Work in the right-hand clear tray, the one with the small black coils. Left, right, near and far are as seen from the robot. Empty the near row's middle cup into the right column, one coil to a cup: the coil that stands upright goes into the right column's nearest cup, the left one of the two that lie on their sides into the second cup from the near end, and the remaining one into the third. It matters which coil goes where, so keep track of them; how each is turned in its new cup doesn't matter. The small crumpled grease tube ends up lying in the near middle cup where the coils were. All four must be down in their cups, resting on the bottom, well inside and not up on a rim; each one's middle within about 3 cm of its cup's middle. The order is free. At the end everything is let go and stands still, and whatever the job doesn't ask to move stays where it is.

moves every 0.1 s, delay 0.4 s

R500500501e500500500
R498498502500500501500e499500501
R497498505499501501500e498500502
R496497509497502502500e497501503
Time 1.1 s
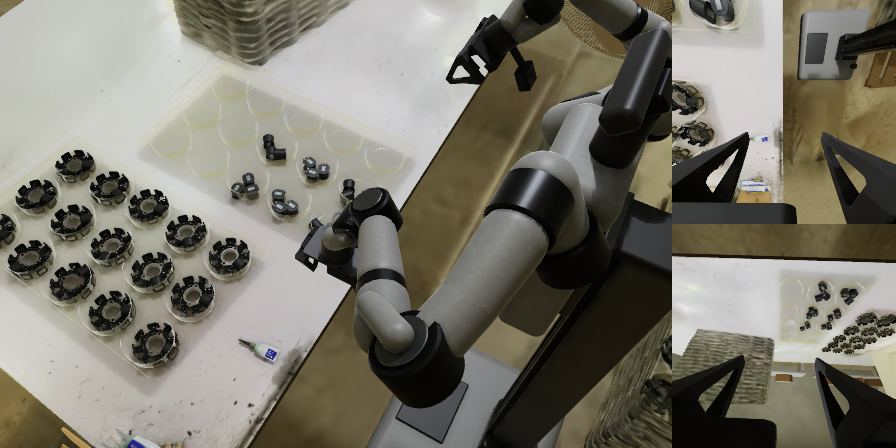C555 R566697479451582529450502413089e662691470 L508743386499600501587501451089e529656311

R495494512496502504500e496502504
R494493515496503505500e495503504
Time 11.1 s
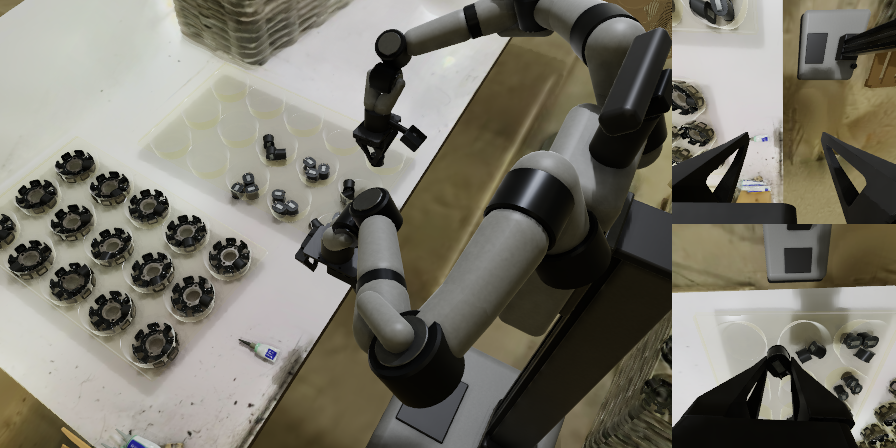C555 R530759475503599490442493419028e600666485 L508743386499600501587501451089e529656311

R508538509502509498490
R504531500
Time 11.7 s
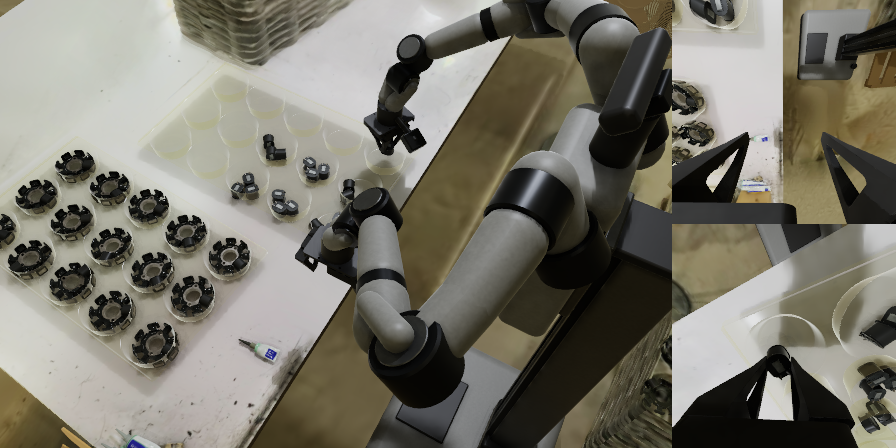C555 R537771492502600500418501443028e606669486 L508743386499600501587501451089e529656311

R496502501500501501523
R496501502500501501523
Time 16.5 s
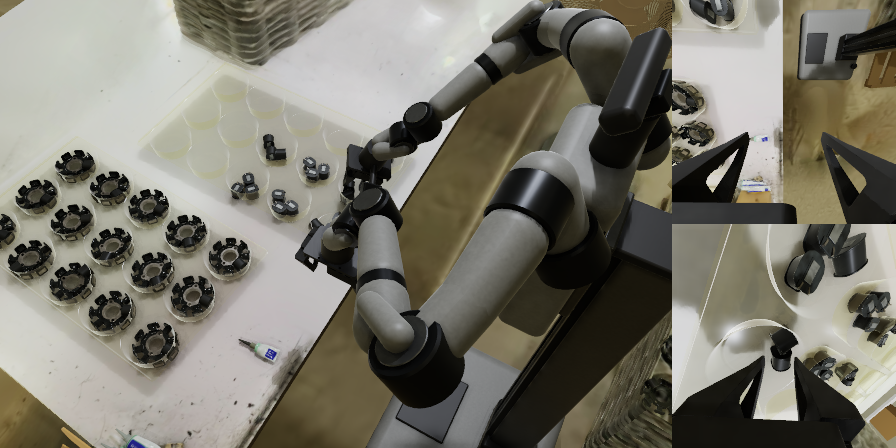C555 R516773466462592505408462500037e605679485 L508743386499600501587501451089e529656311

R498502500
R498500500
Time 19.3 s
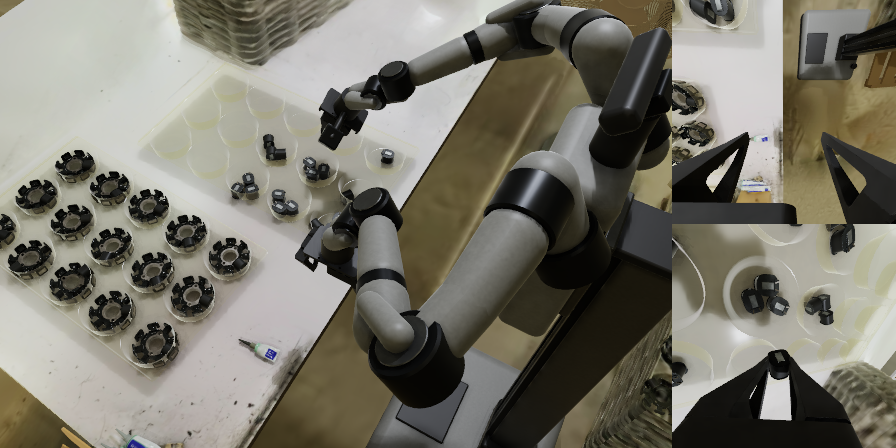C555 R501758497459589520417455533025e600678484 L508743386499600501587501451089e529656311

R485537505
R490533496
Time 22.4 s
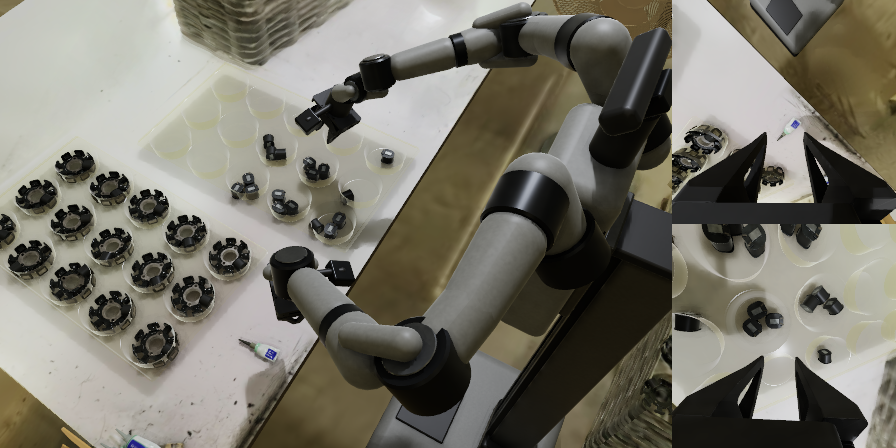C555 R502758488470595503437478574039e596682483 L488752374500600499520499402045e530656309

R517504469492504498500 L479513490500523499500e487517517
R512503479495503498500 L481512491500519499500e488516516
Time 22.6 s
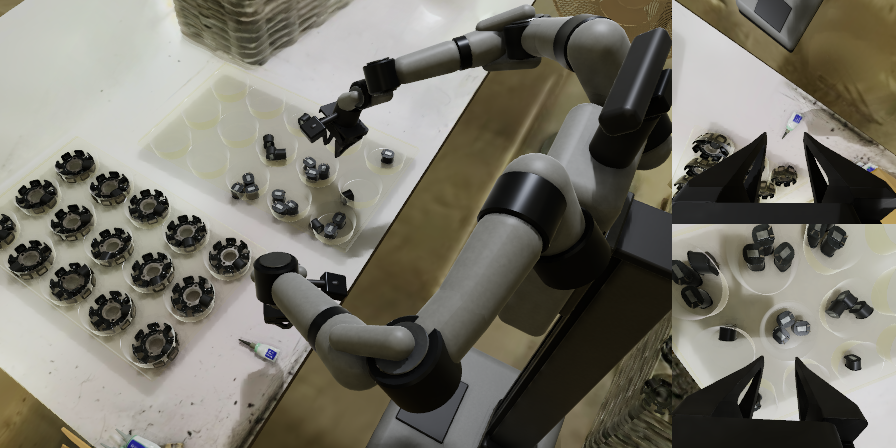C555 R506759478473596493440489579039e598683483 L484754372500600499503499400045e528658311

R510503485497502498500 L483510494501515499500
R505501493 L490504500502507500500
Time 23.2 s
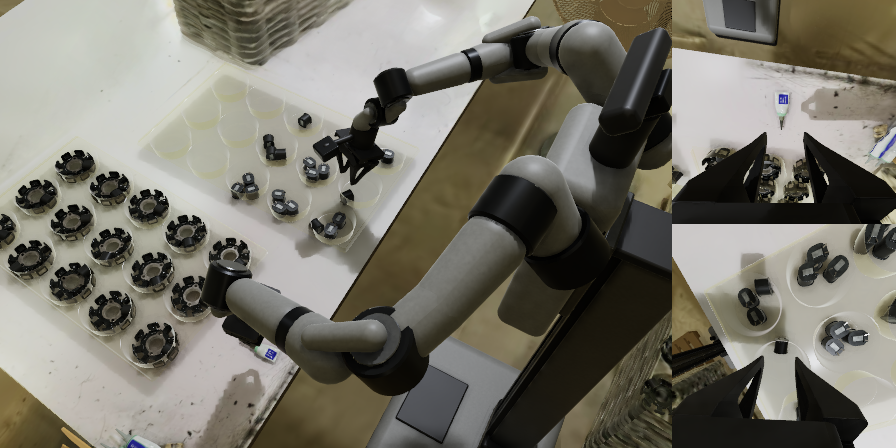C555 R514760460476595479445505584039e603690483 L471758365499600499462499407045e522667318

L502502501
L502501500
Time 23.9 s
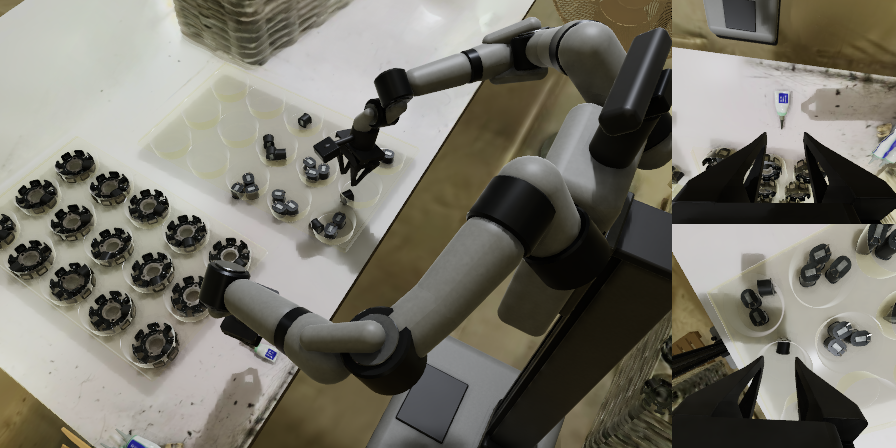C555 R515760460476595479446505584039e603690483 L471759366499600500462499408045e522667318

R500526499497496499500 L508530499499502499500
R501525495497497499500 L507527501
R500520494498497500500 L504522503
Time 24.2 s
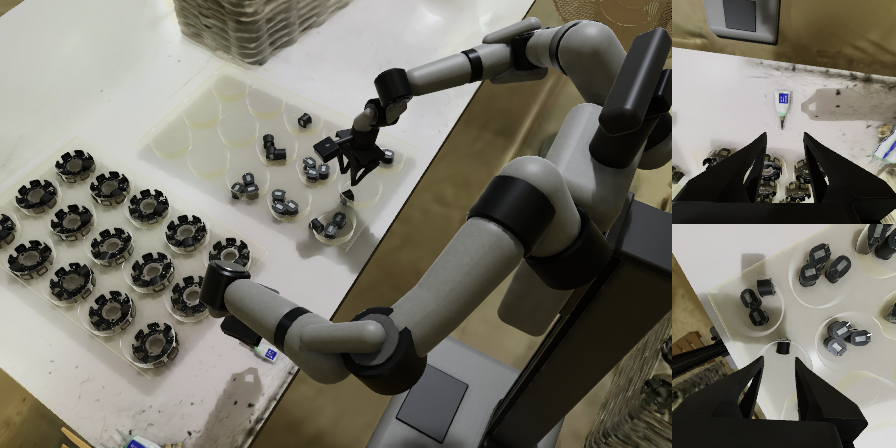C555 R515760460476595479446505584039e603690483 L471760366499600500462500408045e522668318

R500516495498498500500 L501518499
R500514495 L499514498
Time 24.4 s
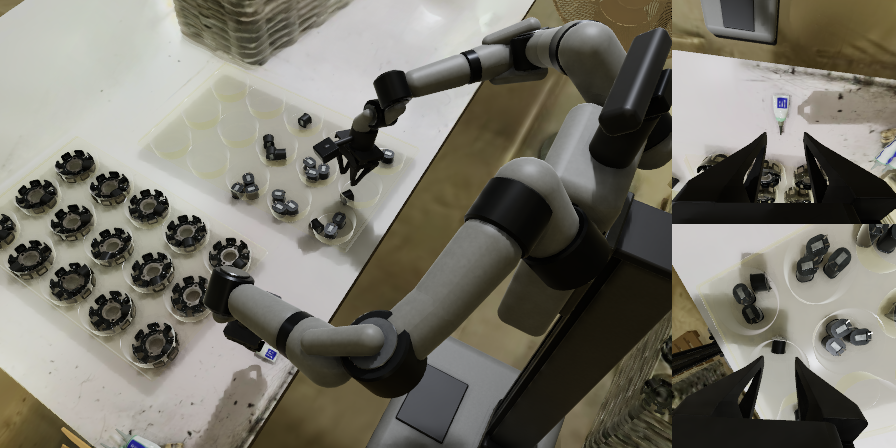C555 R515764462477595479445505583039e602690483 L473764365499600499461499408045e522670318

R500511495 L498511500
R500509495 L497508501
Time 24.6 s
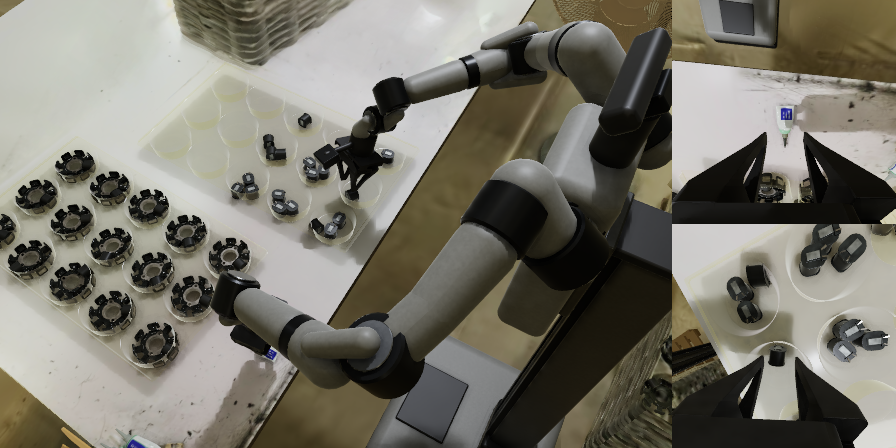C555 R515769462478595477444506583039e602692482 L475770366500600499459499409045e521673319

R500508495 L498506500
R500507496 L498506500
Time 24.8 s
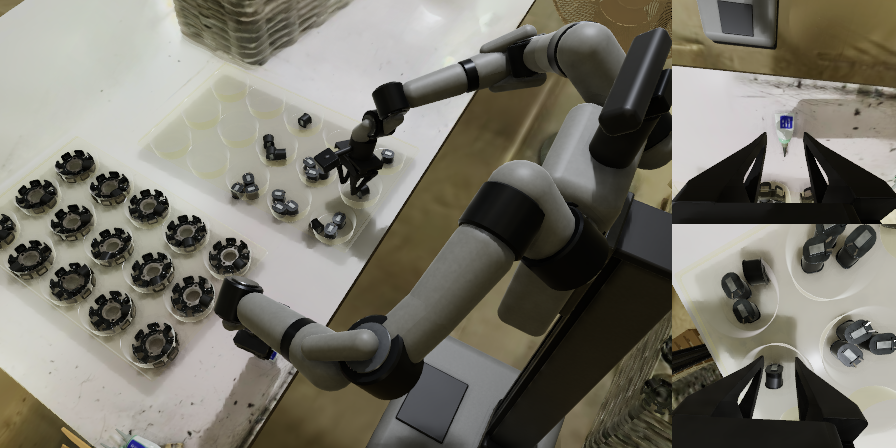C555 R515771462478595477444507582039e602693482 L475773365501600498459499409045e521675320

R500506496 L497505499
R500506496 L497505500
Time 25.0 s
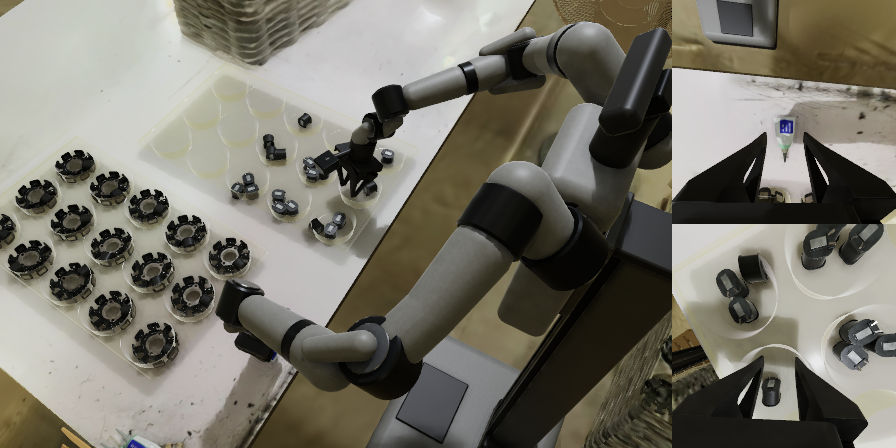C555 R515773462478595477444507582039e602694481 L476776365501600498459499409045e521677320

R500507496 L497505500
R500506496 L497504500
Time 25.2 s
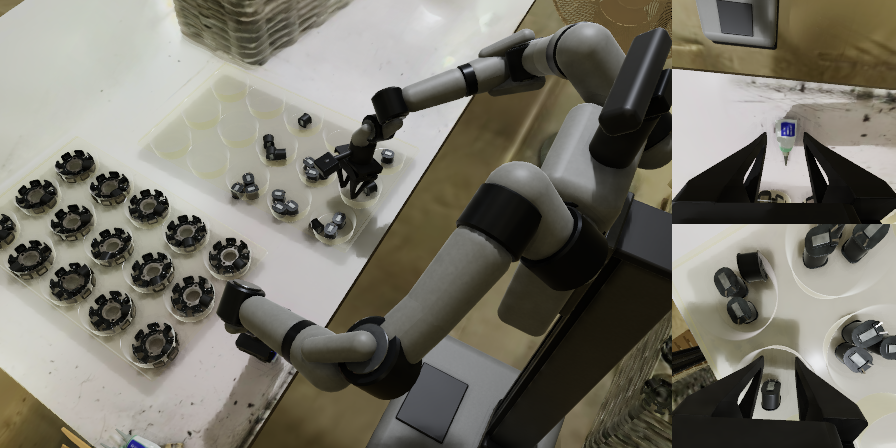C555 R515774462478595476444507582039e601694481 L476777365501600498459499409045e521677320

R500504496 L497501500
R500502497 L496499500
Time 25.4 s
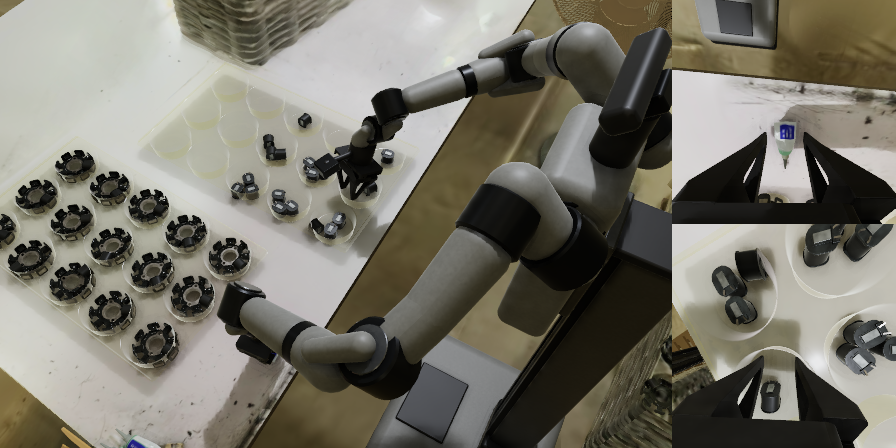C555 R515775462478595476444508582039e601695481 L476778365501600498459499409045e521678321

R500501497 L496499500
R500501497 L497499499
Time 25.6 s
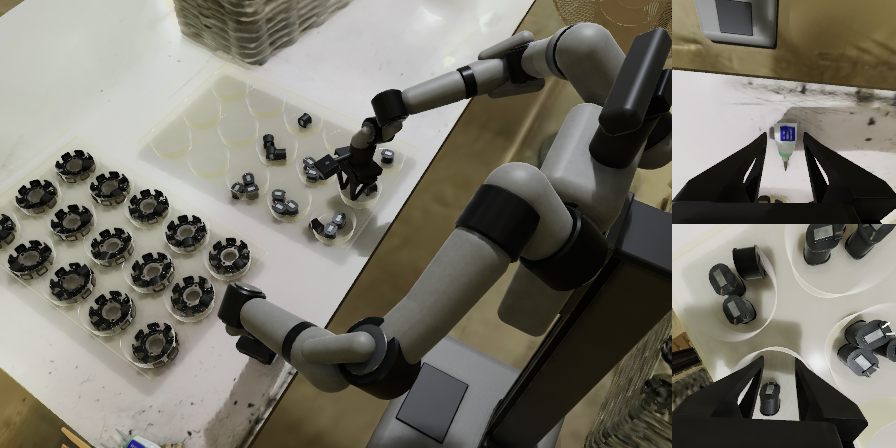C555 R515776461478595476444508582039e601695481 L476779365501600498459499409045e521679321

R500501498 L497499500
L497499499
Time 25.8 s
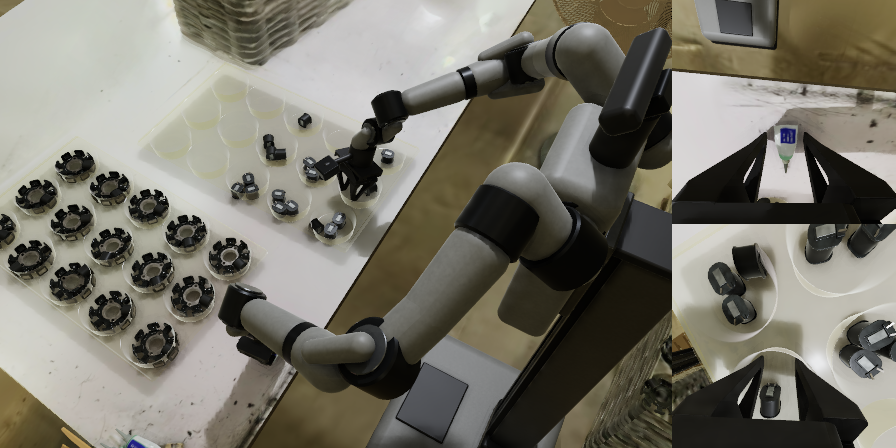C555 R515776461478595476444508582039e601696481 L476779365501600498459499409045e521679321

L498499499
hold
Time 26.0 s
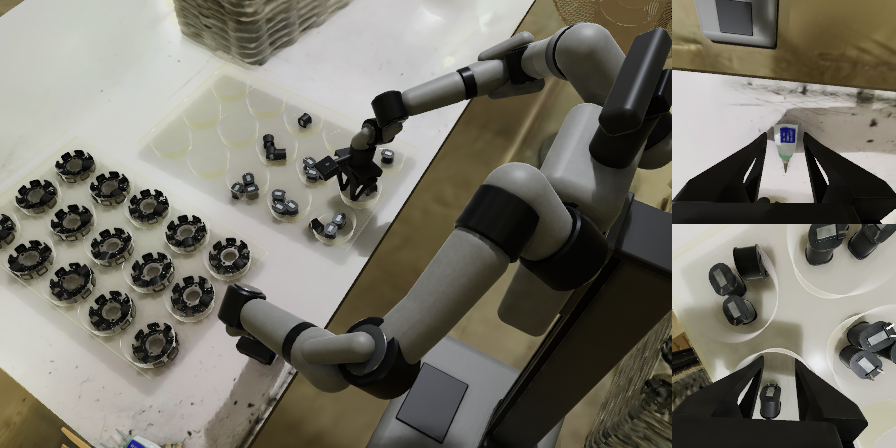C555 R515776461478595476443508582039e601696481 L476779365501600498459499409045e521679321

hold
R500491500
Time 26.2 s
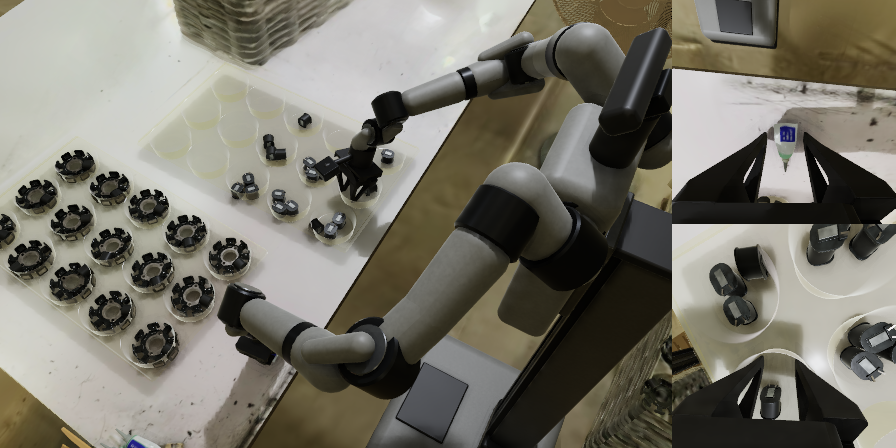C555 R515776461478595476443508582039e601696481 L475779365501600499460499409045e521679321

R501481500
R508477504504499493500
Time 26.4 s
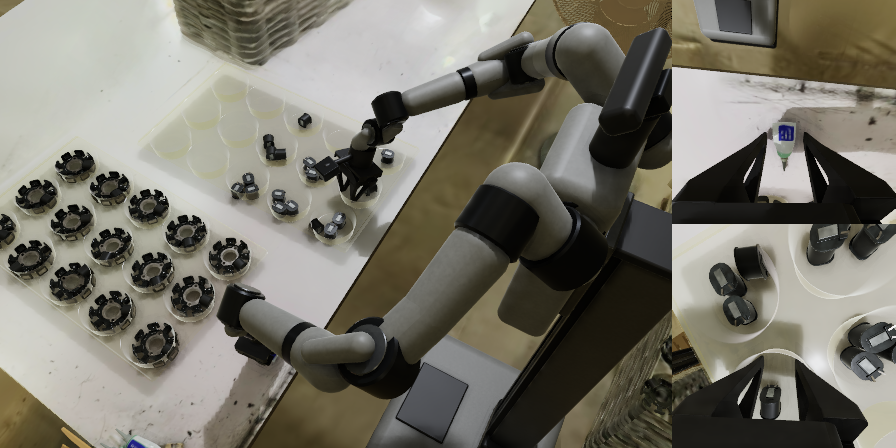C555 R515777461478594476443508582039e601696481 L475779365500600499460499409045e521679321

R514478511509498487500
R514485512511498485500
R511491512511498485500
R514496512511498484500
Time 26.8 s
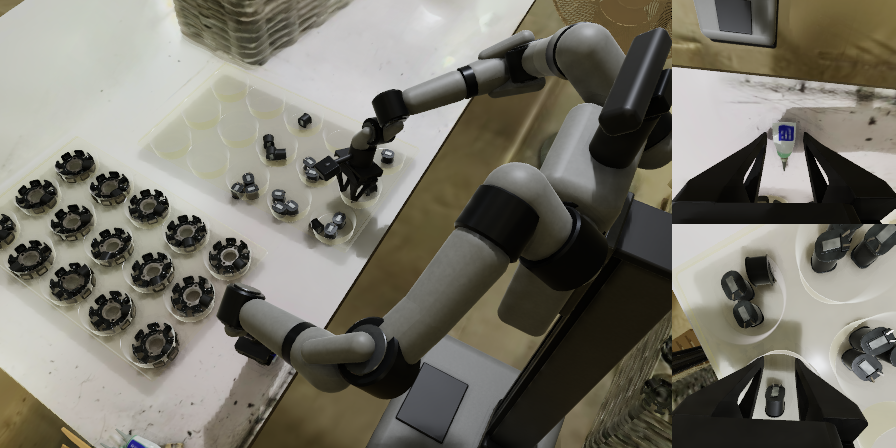C555 R515774459480595475442509581039e601694481 L475779365500600499460499409045e521679321

R514497511511498484500
R505495508507499491500
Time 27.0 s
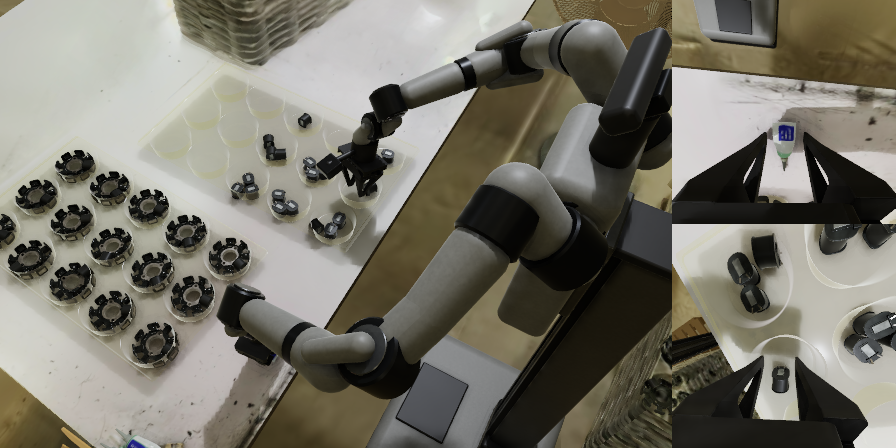C555 R520771461491598481442510580039e598689482 L475779365500600499460499409045e521679321

R499500504504500497500
R500506504
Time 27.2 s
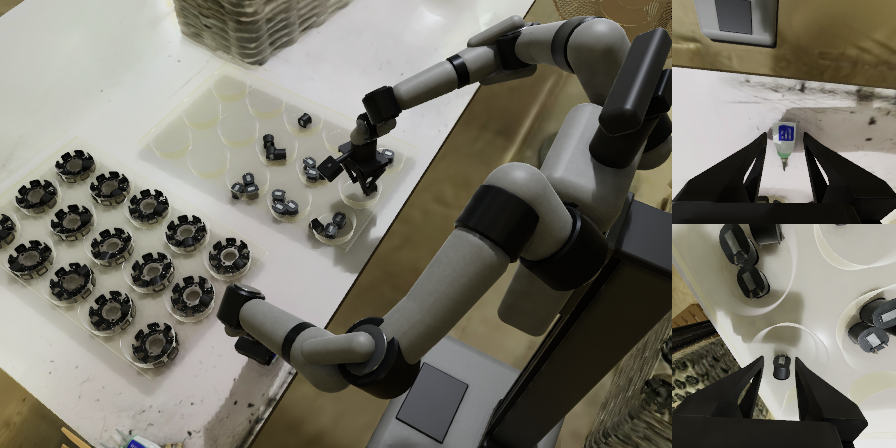C555 R523771463502599488441511580039e593685480 L475779365500600499460499409045e521679321

R502508505
R503509502
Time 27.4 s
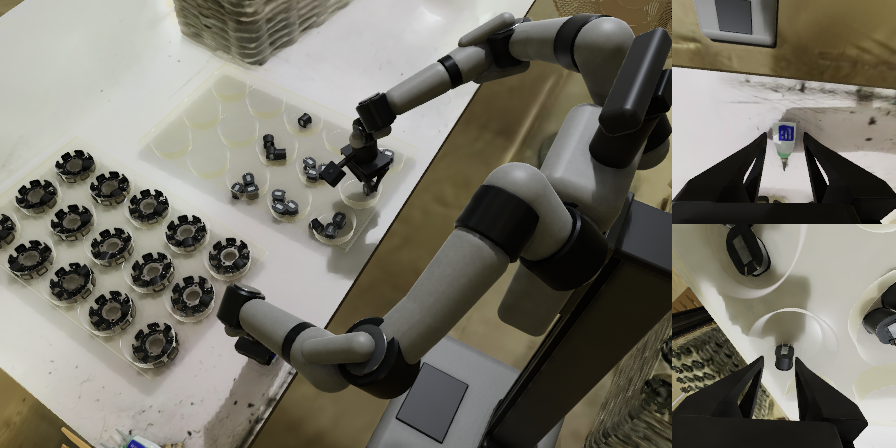C555 R526771465513599494441513580039e589683479 L475779365500600499460499409045e521679321

R502507503e497499498
R500505503e496497498
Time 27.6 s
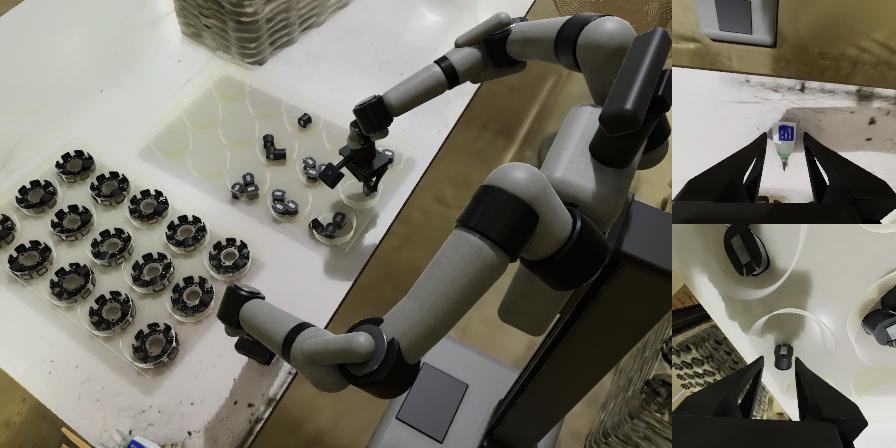C555 R526771465514599496441512580039e588682478 L475779365500600499460499409045e521679321

R500504502501500499500
R496502503
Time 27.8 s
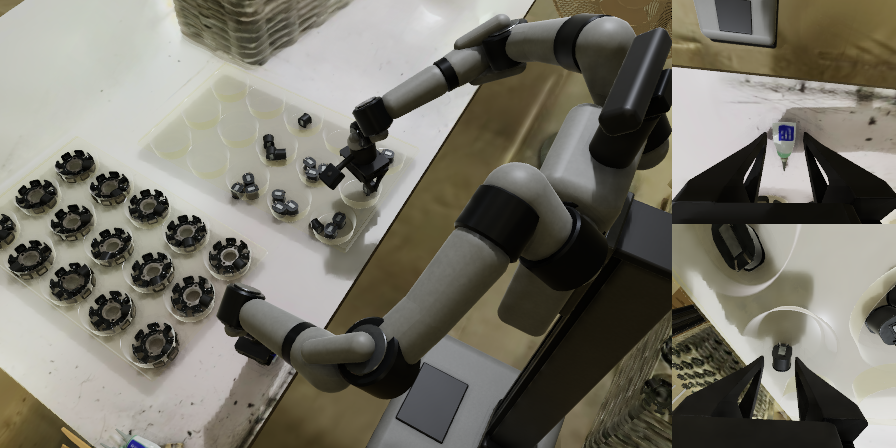C555 R527773466515599496442512580039e588683478 L475779365500600499460499409045e521679321

R497502502
R499501502
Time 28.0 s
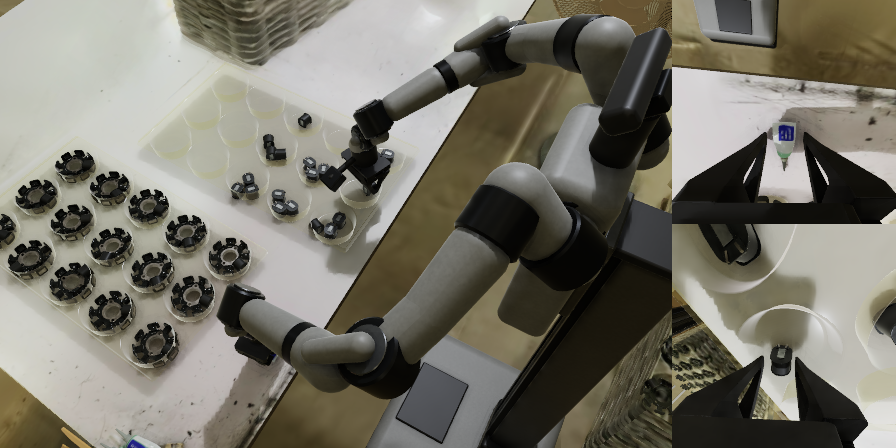C555 R528775466516599496442512580039e587684477 L475779365500600499460499409045e521679321

R499500502
hold
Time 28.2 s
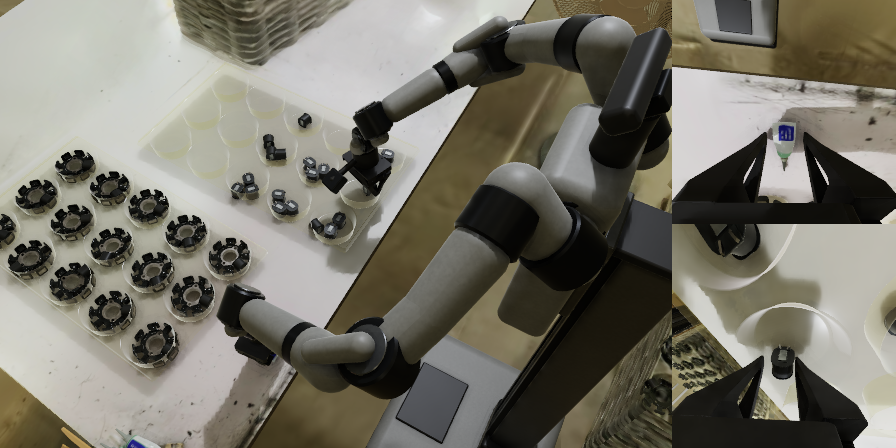C555 R528777466516599496442513581039e587683477 L475779365500600499460499409045e521679321

hold
hold
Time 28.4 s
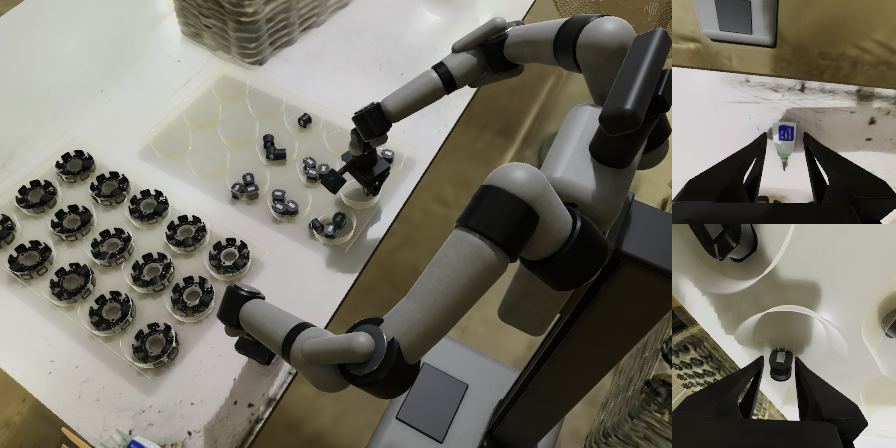C555 R528777466516599497442512580039e586683477 L475779365500600499460499409045e521679321

hold
R499499501501500501461 L500500500500501500460
R499500501501500501461 L500500500500501500460
R500500500500500500475 L499500500500500501469
R501500500500500500478 L500500500500500500480
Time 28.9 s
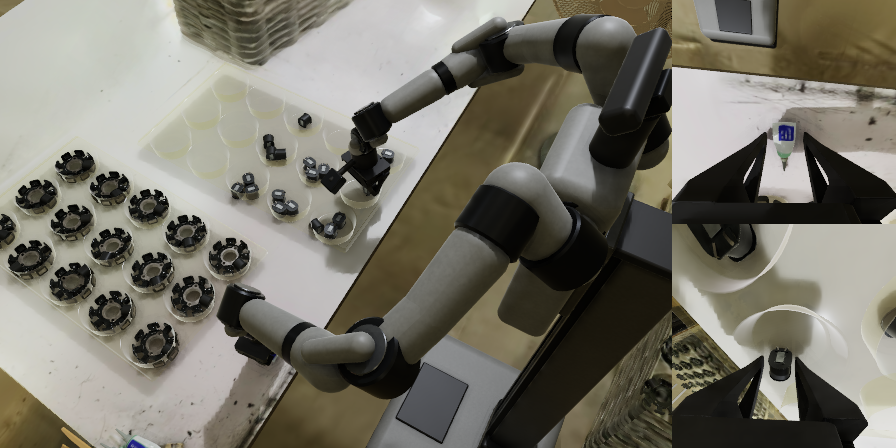C555 R528777466516599497442512580039e586683477 L475779365500600499460499409045e521679321

R500499500500500500478 L500500500500500500480
R500500500500500500478 L500500500500500500480
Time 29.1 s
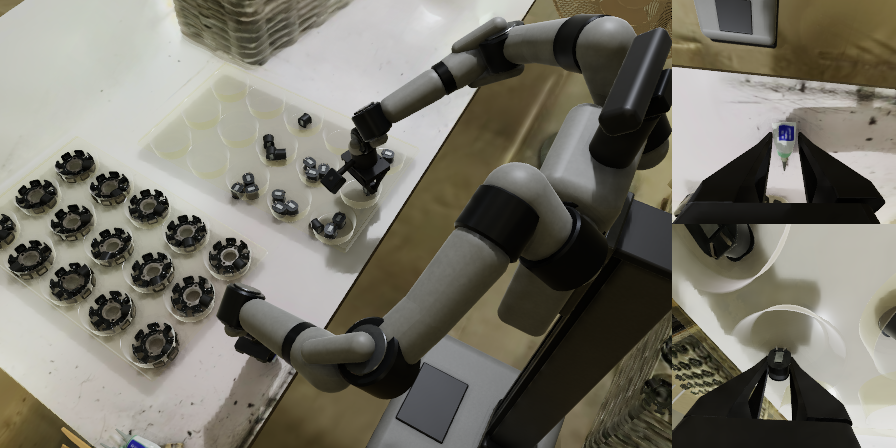C555 R527777467516599497442511580024e586683477 L475779365500600499459499409026e521679321

R500490500 L500490500
R500481500 L500480500
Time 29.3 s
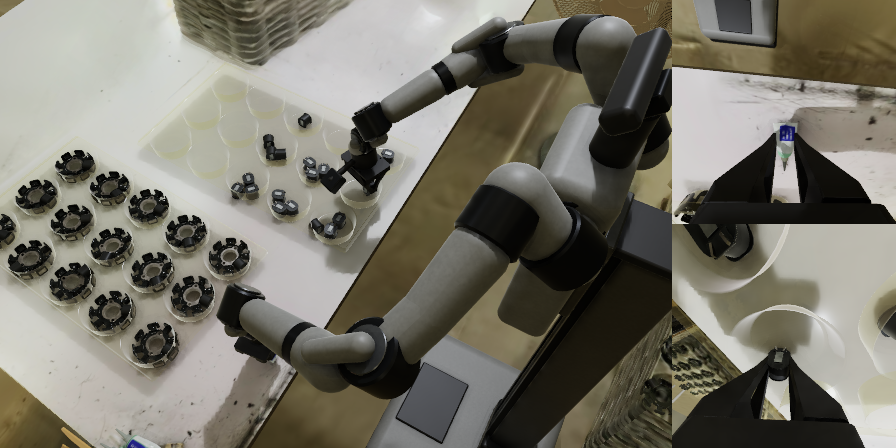C555 R527777467516599498442511580023e586684477 L475779365500600499459499409021e521679321

R497462505 L502463506
R497448512501500501490 L502450509
R489455533501498503490 L511461528500497501490
R483470549501496505490 L517477542500493502490
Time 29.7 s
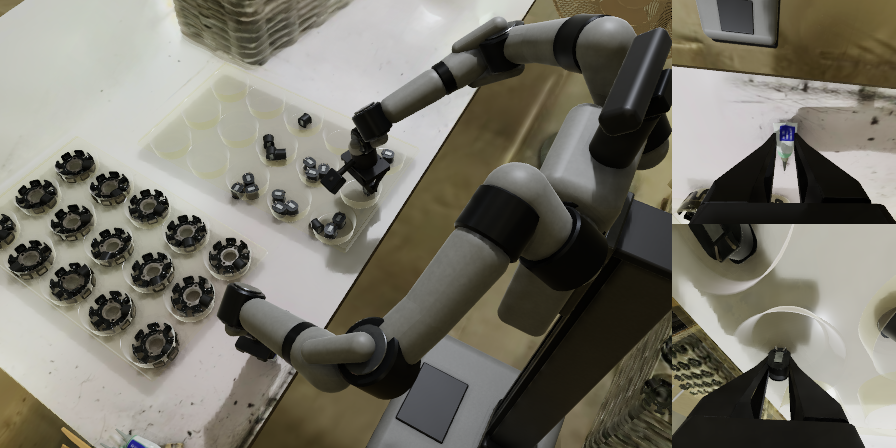C555 R527776466515599497441511580023e587683477 L475778366501600500460500409021e521678321

R481487562502495506490 L525492551500491501490
R482495561502495506490 L530498555500492499490
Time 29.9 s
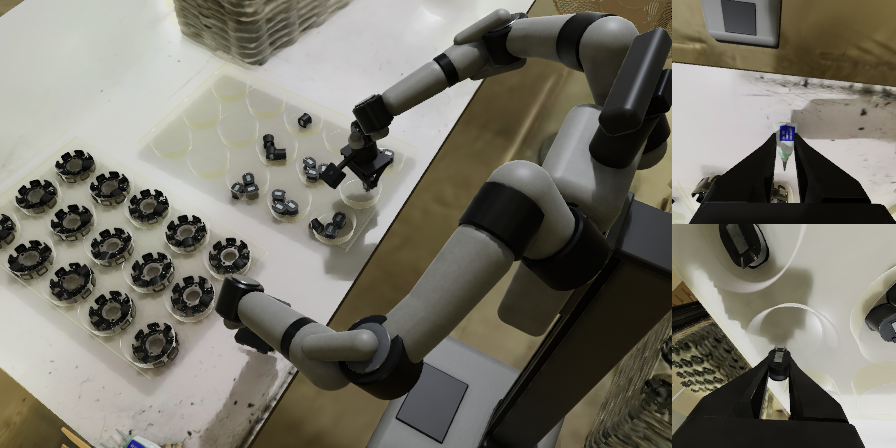C555 R527769466515599497440512579023e587678478 L476770368501600500460500408021e522674319

R479501558500495506490 L527499554499490500490
R478504556500495506490 L525497556500489501490
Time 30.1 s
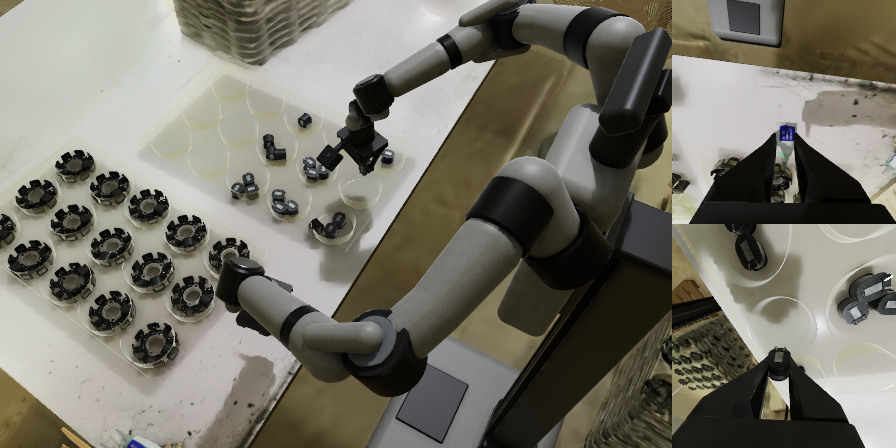C555 R523760472512599497438510578023e588671480 L478762373499600499464499407021e522669319

R487523541500497503490 L529498556500490500490
R492539520499497502490 L529499555500490499490
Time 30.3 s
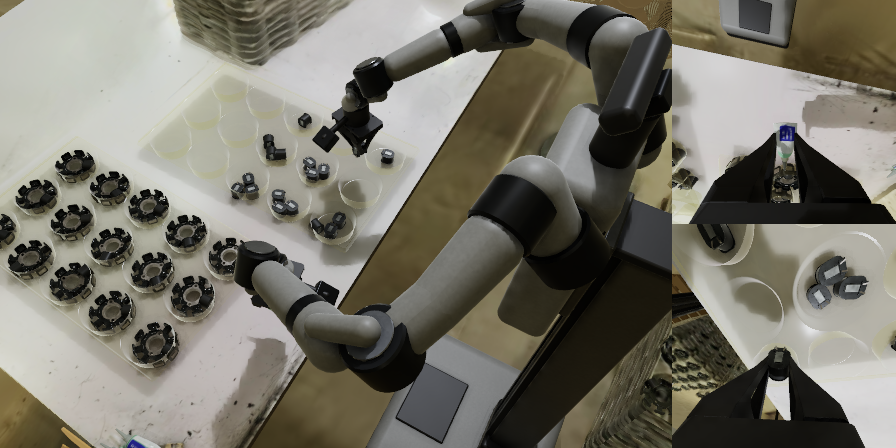C555 R520759484508600498434507575023e589669480 L484763383500600499470499405021e521669321

R496540502498498500490 L530499555500490499490
R498532495 L531499555501491499490
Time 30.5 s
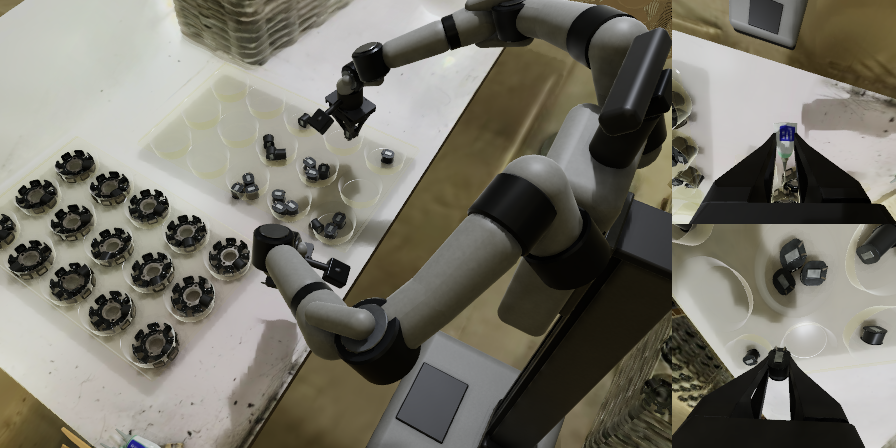C555 R515759497503600500432502573023e589669480 L488762394500600499478499402021e520671324

R496518496 L530501549500494499490
R495510500 L527502542500495499490
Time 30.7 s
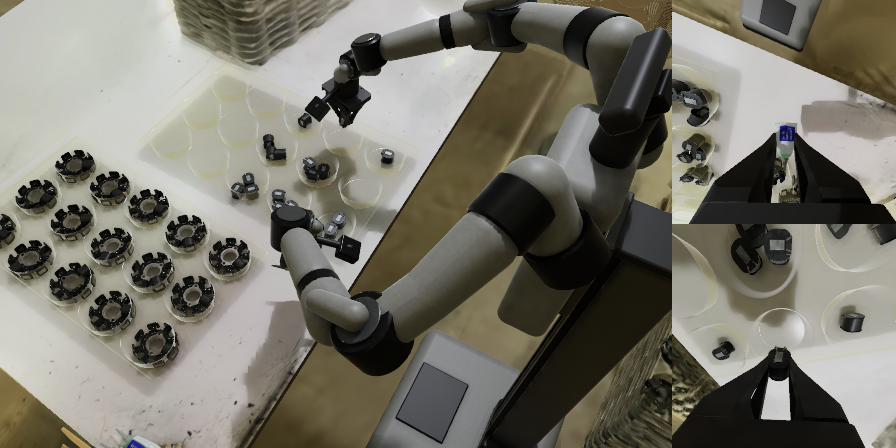C555 R513763507501600501431500572023e587673479 L493762404499600499486499401021e519674328

R497506501 L520502531500497499490
R498506500 L513502521
